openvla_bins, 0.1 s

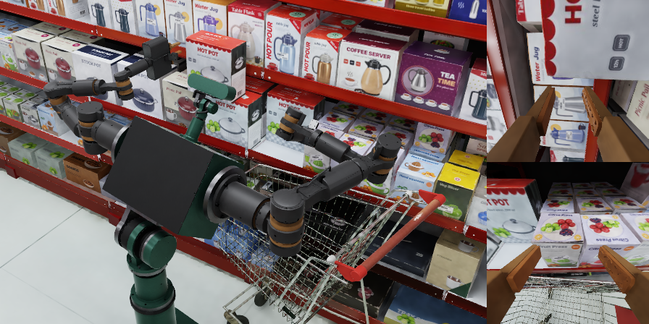R 261 -91 1920, 49 -2 87, 83 32 -46, 56. L -253 -439 2085, 65 -48 59, 5 80 60, 26. Base. Head 0 30. Camera 1237, 0 -83 -56

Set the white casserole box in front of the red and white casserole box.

128 128 128 128 128 128 199 128 128 128 129 128 128 87 128 128 128 128 128
